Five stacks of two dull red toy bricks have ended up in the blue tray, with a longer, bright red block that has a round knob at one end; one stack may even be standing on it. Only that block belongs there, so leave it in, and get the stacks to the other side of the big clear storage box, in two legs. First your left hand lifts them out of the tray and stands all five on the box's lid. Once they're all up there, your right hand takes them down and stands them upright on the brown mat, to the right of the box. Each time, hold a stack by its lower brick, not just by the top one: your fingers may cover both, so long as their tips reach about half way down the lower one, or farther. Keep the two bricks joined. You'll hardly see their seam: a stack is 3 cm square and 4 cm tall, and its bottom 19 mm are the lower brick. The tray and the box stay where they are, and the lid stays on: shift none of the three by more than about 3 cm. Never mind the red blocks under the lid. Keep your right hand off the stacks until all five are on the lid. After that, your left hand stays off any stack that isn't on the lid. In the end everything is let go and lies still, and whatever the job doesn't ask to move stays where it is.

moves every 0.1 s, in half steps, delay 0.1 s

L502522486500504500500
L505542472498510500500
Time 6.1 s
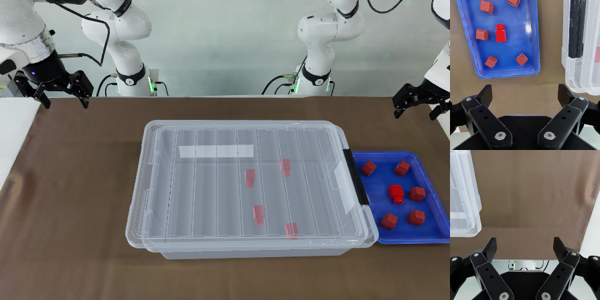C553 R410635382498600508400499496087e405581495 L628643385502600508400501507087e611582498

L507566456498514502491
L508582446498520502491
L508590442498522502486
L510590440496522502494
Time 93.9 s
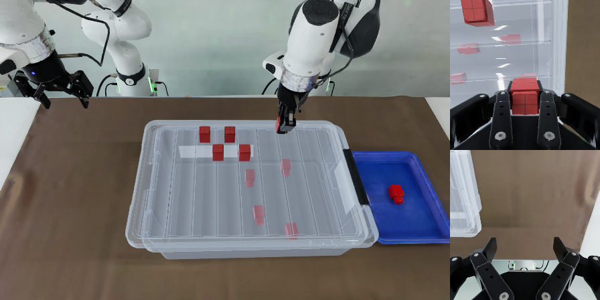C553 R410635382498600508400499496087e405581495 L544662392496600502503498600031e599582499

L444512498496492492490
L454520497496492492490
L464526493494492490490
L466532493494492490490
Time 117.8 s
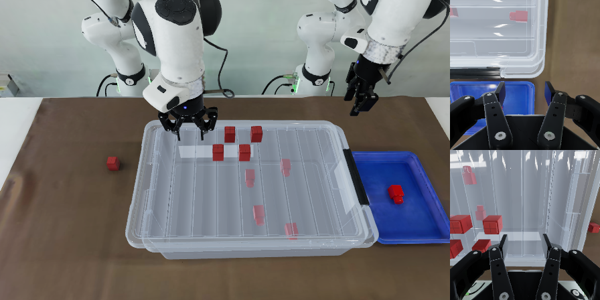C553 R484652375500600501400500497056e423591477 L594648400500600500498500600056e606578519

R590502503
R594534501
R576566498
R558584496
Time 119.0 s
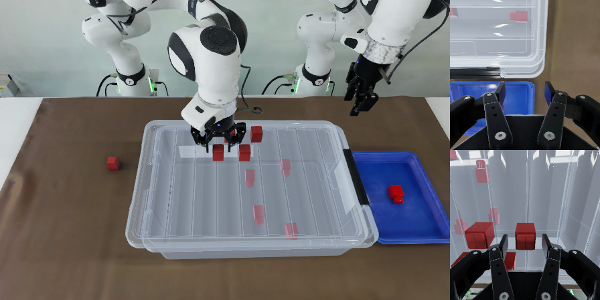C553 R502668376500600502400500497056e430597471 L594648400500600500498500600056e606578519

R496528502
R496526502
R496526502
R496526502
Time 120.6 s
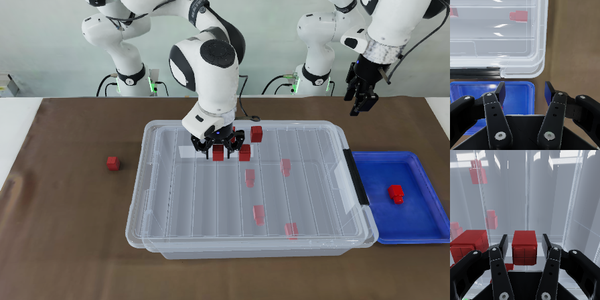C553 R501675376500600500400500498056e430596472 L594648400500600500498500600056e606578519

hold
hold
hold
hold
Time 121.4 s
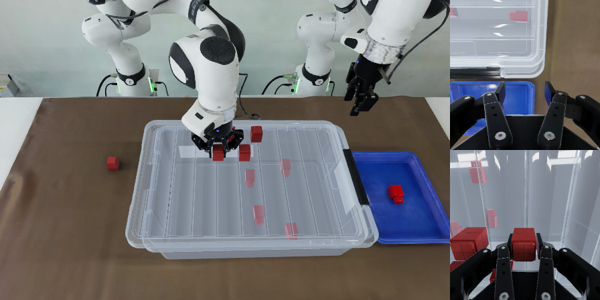C553 R501675376500600500400500498034e430596472 L594648400500600500498500600056e606578519

R502502498500500500469
R502502498500500500469
R488462500500500500469
R474420501
R446416502
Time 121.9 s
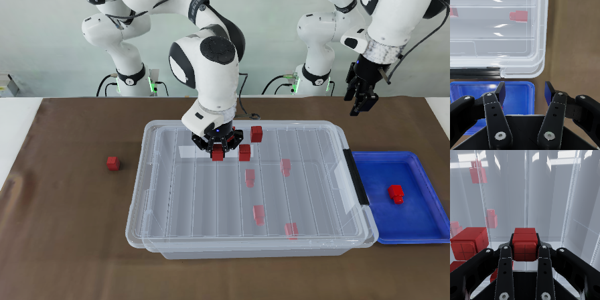C553 R501674376500600500400500498031e429595473 L594648400500600500498500600056e606578519

R422426508
R404454509
R394480515
R391496521506496498490
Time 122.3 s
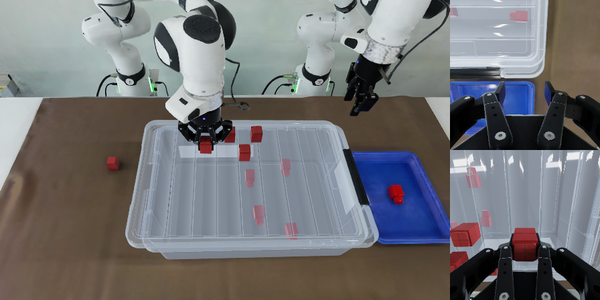C553 R491664375499600498400499500031e426592476 L594648400500600500498500600056e606578519

R395500525504496496490
R401500525504494494490
R403498527504494492490
R405498527504494492490
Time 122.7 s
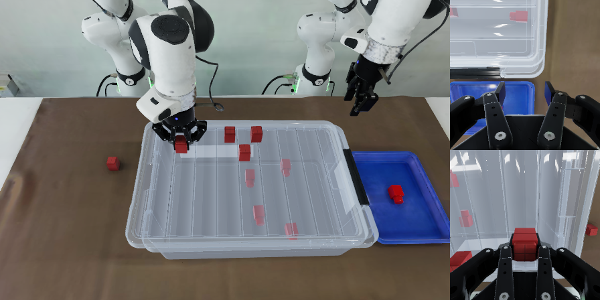C553 R475664375496600499400496500031e420588481 L594648400500600500498500600056e606578519

R405496525502496492490
R407498525502496492490
R409498525502496492490
R409498525502494492490
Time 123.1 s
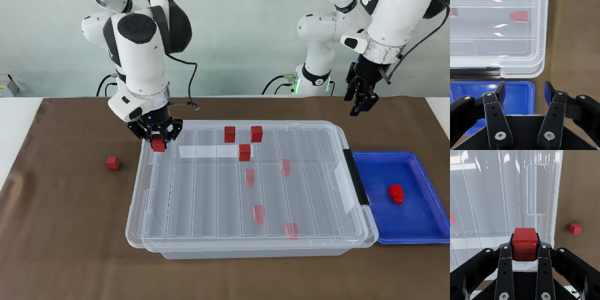C553 R460664377496600499400496500031e415585487 L594648400500600500498500600056e606578519

R409496523502494490490
R411500521502494490490
R411502521500496490490
R413510520500496492490
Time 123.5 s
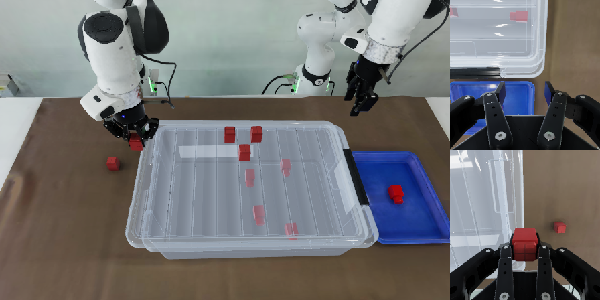C553 R444665378496600500400496500031e411583492 L594648400500600500498500600056e606578519

R417518522500496492490
R421530520500494492490
R425538520500494492490
R433550518500494492490
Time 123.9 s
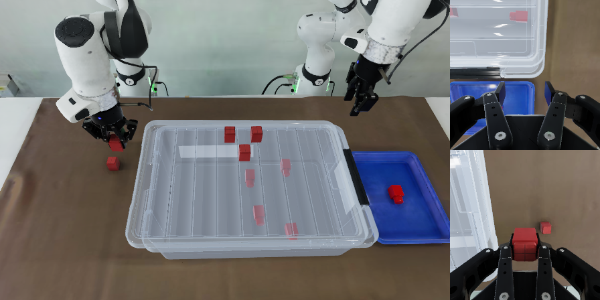C553 R430669379496600500400496500031e408581495 L594648400500600500498500600056e606578519

R439560518500494492490
R452568517500496492490
R460574515500496492490
R468578511500496492490
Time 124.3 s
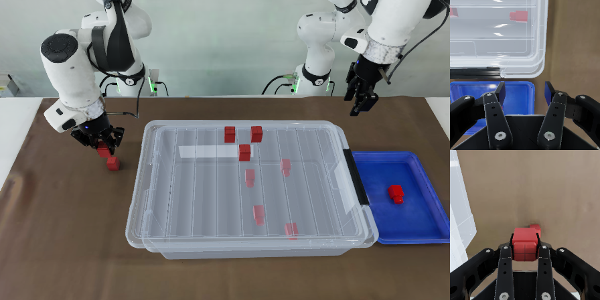C553 R420679380496600500400496500031e407581495 L594648400500600500498500600056e606578519

R472584507500496492490
R474588503500496492490
R476594499500496492490
R482598497500496492490
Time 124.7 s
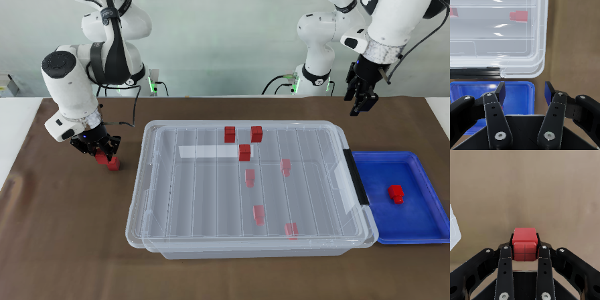C553 R414691382497600500400497500031e406582494 L594648400500600500498500600056e606578519

R486600496500496492490
R492570494502496494490
R496564492502496494490
R500556490500496494490
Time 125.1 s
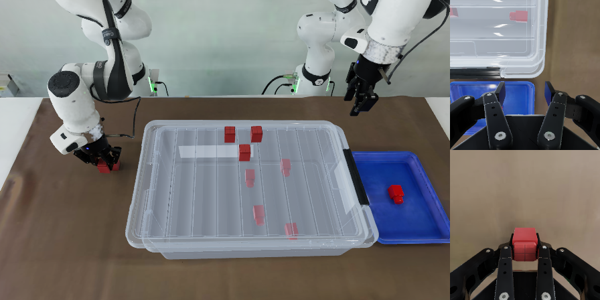C553 R412704383497600500400497499031e406583489 L594648400500600500498500600056e606578519

R500554490500498494490
R500542492500498494490
R500538494500498494490
R502534492500498492490
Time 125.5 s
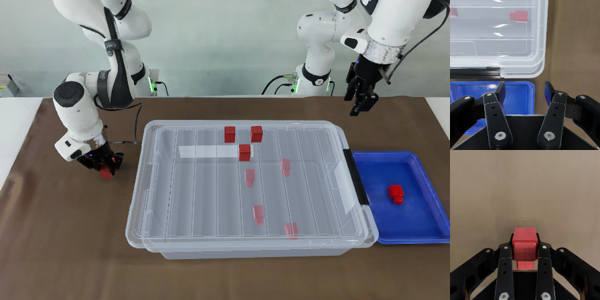C553 R411711383497600500400497499031e407585485 L594648400500600500498500600056e606578519

R502532492500498492490
R502530492500498494490
R500528492500498494490
R502526492502498494490
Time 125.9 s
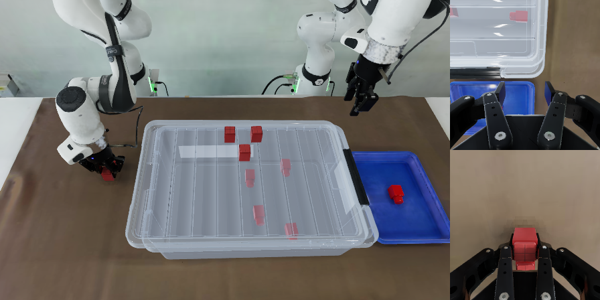C553 R411715383497600500400497499031e407586483 L594648400500600500498500600056e606578519

R502524492502498494490
R502524492500498494490
R502520490500498494490
R502514490500498494490
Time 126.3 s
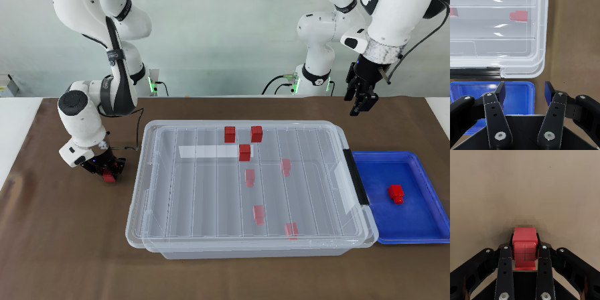C553 R411718383497600500400497499031e407586481 L594648400500600500498500600056e606578519

R502510492500498494490
R502506490500498494490
R502504492500498494490
R500504492
